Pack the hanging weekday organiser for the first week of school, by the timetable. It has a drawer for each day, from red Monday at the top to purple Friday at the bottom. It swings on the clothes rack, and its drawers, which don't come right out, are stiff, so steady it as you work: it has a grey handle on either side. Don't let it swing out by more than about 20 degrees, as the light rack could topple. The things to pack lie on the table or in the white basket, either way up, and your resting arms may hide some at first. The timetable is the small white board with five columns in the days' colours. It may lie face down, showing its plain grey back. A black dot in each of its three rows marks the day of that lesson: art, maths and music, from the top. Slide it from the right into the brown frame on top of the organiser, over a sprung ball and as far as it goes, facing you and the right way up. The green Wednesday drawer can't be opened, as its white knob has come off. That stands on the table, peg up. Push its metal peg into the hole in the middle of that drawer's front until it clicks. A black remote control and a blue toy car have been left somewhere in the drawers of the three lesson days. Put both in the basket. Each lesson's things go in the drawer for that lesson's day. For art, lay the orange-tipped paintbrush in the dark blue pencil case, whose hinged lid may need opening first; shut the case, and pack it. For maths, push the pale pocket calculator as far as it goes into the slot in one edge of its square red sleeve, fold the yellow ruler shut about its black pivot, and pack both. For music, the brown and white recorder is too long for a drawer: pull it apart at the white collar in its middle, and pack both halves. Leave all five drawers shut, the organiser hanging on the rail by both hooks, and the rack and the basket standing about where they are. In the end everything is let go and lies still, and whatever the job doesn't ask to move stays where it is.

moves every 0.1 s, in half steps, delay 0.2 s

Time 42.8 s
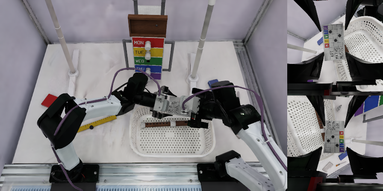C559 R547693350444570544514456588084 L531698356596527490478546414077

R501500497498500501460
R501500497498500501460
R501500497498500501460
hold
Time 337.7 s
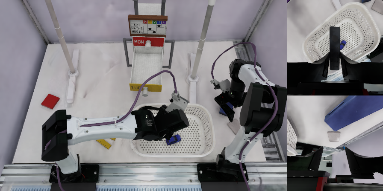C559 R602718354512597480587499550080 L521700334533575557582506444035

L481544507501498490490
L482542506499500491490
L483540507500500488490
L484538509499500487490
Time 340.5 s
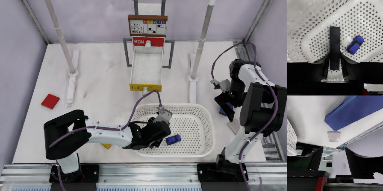C559 R602718354512597480587499550080 L513730337537575555583500444035

hold
L500500500501498502514
L498500501501498502514
L498500501501498502514
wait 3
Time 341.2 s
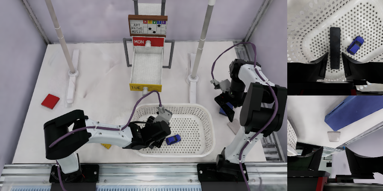C559 R602718354512597480587499550080 L513730337537574556583500445048

hold
L502486496499500498500
L504470495
L504458495
L507446496
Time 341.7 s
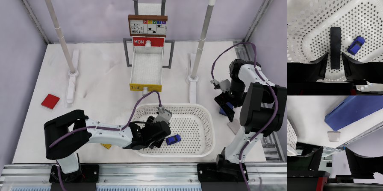C559 R602718354512597480587499550080 L512730337536575556584501445048

L511432496502500492500
L511426496503498489500
L510424489503494489500
L507424484501490490500
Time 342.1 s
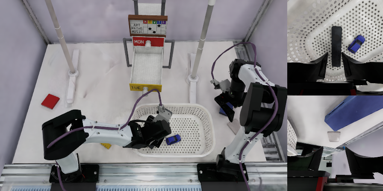C559 R602718354512597480587499550080 L511727337534576556584503445048

L502426480500488493500
L498426478500486493500
L493430476501482495500
L489434474501478495500
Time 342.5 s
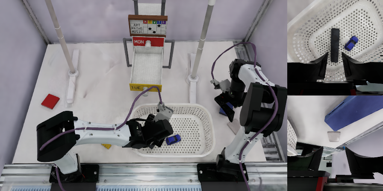C559 R602718354512597480587499550080 L512720335533575557585502448048

L487440470501476497500
L484442470501472497500
L480446470501470497500
L476450470501470497500
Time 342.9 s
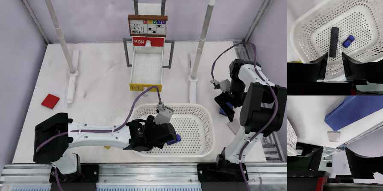C559 R602718354512597480587499550080 L512713331529575560589502455048

L467456471500468500535
L463460473498466501535
L459462473498464501525
L454466474498464501500
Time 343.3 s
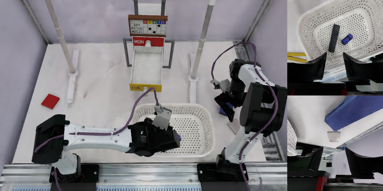C559 R602718354512597480587499550080 L511708326523575562593501464058

L444474475498462504500
L437478477497462506500
L432480482497460506500
L428482484496460505500
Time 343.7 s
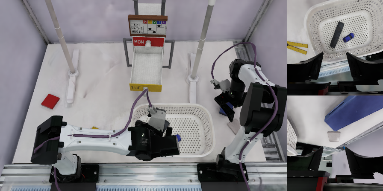C559 R602718354512597480587499550080 L506703321513576564598500480083

L420484491496460505500
L416482496497458502500
L408480498495456499500
L401478501494454497500
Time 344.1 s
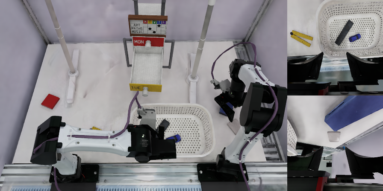C559 R602718354512597480587499550080 L499703319501578563600500498083

L387484506491452496500
L379494511488448500500
L381504515487446501500
L387508513485446502500
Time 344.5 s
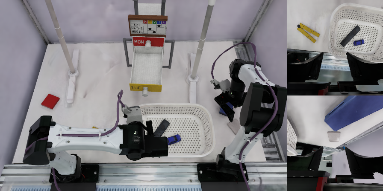C559 R602718354512597480587499550080 L489700321492579561598496518083

L393516512485448502500
L398520512484450500500
L404530510485452502500
L410538509484452500500
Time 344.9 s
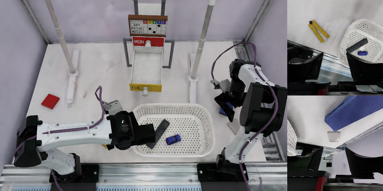C559 R602718354512597480587499550080 L475701325479581554590494543083

L420550506485452502500
L429558505486454499500
L440564505486454496500
L446570506488456495500
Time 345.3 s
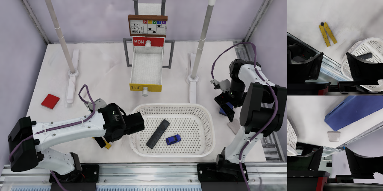C559 R602718354512597480587499550080 L463707330467584544577497564083

L455570506490458494500
L463566503490464494500
L473560502491470496500
L480550498491478496500
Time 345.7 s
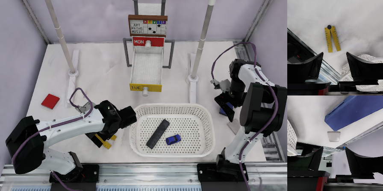C559 R602718354512597480587499550080 L455717333459585533561499579083

L484544493492484498500
L485538490492488498500
L486532488493492500500
L485528486493492500500
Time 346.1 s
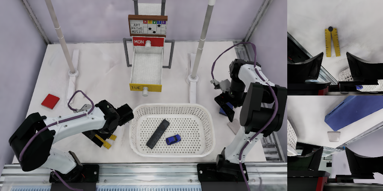C559 R602718354512597480587499550080 L453723335458586528553498585083

L484526484491492501500
L481526483491492501500
L481526483489492502500
L483522482489494502500
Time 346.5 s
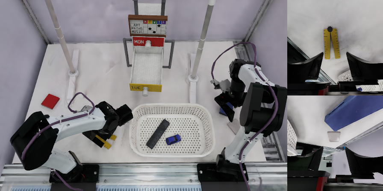C559 R602718354512597480587499550080 L452727336459587528551497586083

L484514481490496503500
L485510479490498503500
L484508477490498503500
L484508477489498504500
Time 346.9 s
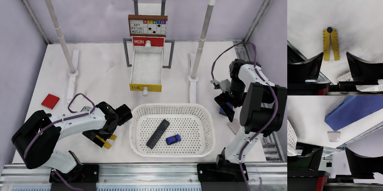C559 R602718354512597480587499550080 L452729337459587527549496587083

L484508477489498504500
L485506479490498503500
L487504482491498505500
L487502487493498504500
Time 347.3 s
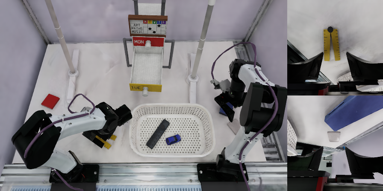C559 R602718354512597480587499550080 L452730336459587526549497587083

L493498492
L496498498
hold
hold
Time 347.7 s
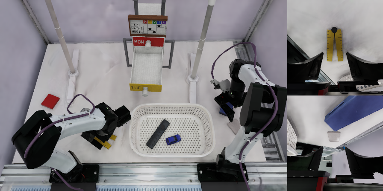C559 R602718354512597480587499550080 L450730334457588523549501587083

hold
L502498503
L502500503
L502498503
L502500503
L502498503
L502498503
L502506503
L502512503
L502518503
L500522504503502498500
L499526503
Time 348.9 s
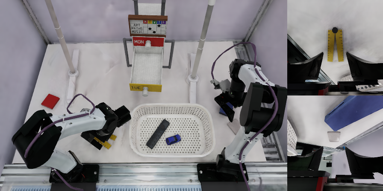C559 R602718354512597480587499550080 L450730334457587522548502588083

L499522503
L501516506
L501510506
L500506504
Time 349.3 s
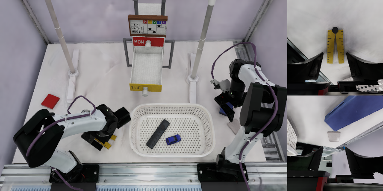C559 R602718354512597480587499550080 L450733333457588522548501588083

L498506501
L497506499
L497506499
L497504499
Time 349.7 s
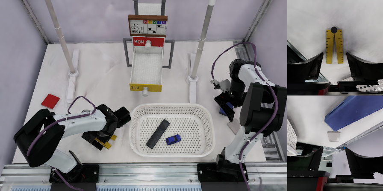C559 R602718354512597480587499550080 L450733334458588523548500588083

L498504501
L497504499
L497504499
L497504499
L497504499
L497504499
L497506499501502502491
L497510499501502502491
L497508499498502501460
L499508498498502501460
L498508497498502501460
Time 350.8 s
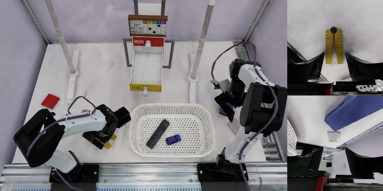C559 R602718354512597480587499550080 L450733334458588524548500588071

L500508496497500499460
L500508496497500499460
L500508496497500499460
L500508496
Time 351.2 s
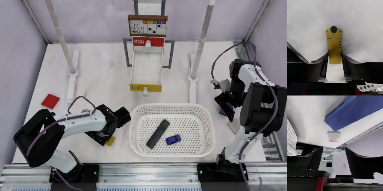C559 R602718354512597480587499550080 L450733335458587524549499587044

L500508496
L500508496
L500508496
L500508496
L500508496
L500508496
L500508496
L500508496
L500508496
L500508496
L500508496
L500508496
L504474500501500497490
L510440506502500496490
L510410506502504496490
L515382510504508495490
L517374513504518500490
L511378507504526507490
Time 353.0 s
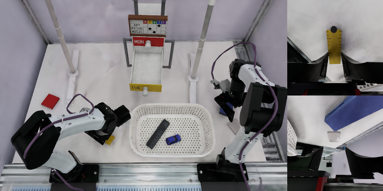C559 R602718354512597480587499550080 L451728335459587525549498587043

L508380509503532512490
L510378513506536515490
L509372520511540514490
L511372523514542515490
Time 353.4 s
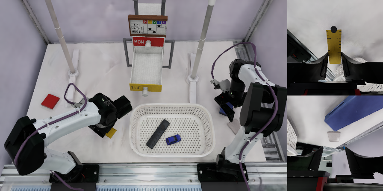C559 R602718354512597480587499550080 L454712338462587531557496582043

L510374524516544516490
L511374526518546515490
L514378527520546514490
L516382530520546514490
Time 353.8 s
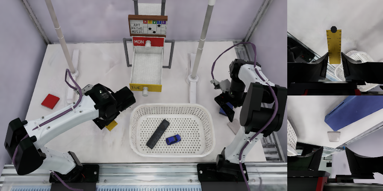C559 R602718354512597480587499550080 L458697342465584542571495570043

L516386530522542513490
L518390531522540513490
L521392532523540512490
L525394534523538512490
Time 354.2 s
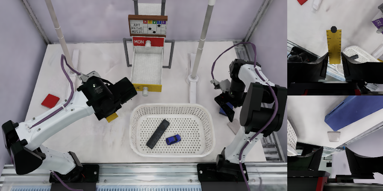C559 R602718354512597480587499550080 L461682346472579554584493554043

L528394535522538510490
L530394538521536508490
L529400534518532508490
L528408532518530508490
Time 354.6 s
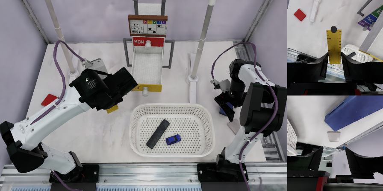C559 R602718354512597480587499550080 L465669350479574564592493538043

L530416531517526506490
L529422529517524506490
L534424531516524504490
L539424530515524503490
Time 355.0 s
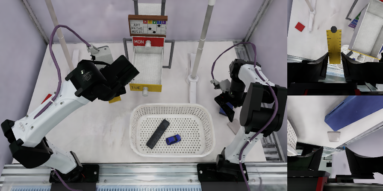C559 R602718354512597480587499550080 L470658355486570570597494525043

L543430530515524503490
L548436527513524502490
L552446525513524502490
L556452525510524501490
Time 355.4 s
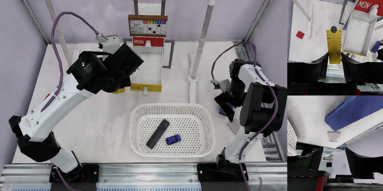C559 R602718354512597480587499550080 L475652359491567574599496516043

L556460520509522499490
L558462519510522497490
L554470512507520496490
L553474511509518495490
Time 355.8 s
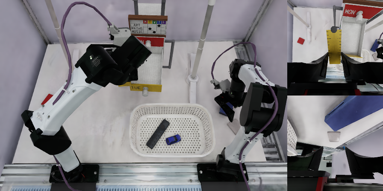C559 R602718354512597480587499550080 L482648364495565576600501506043

L554474512508516493490
L554476512508516490490
L555474514509516488490
L554474512509516488490
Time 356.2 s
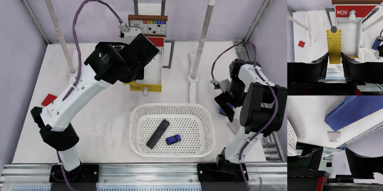C559 R602718354512597480587499550080 L487648366497565576600505500043

L558472512509514488490
L562472515509514488490
L562476515509514488490
L555482511507514489490
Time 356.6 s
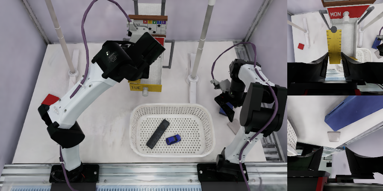C559 R602718354512597480587499550080 L491649368499565576600507496043

L552480509507514489490
L554476510511514487490
L557476510510512485490
L554476510510512485490
